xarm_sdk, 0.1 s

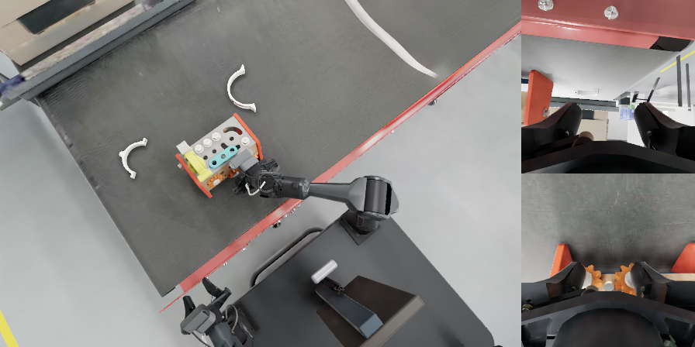R 357 -69 96, 45 0 -89, 2 100 1, 51. L 170 286 111, 87 2 -49, -6 100 -7, 55. Camera 165 47 1021, 18 -15 -97, -64 -77 1
right.set_servo_cartesian([357.0, -68.8, 96.0, 179.4, 27.0, 178.3])
right.set_gripper_position(503)
left.set_servo_cartesian([170.0, 285.7, 110.7, -171.9, 60.3, -169.3])
left.set_gripper_position(540)

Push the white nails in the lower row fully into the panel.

right.set_servo_cartesian([366.2, -69.1, 94.8, 179.6, 27.0, 178.3])
right.set_gripper_position(515)
left.set_servo_cartesian([183.6, 295.6, 119.2, -180.8, 63.2, -176.7])
left.set_gripper_position(542)
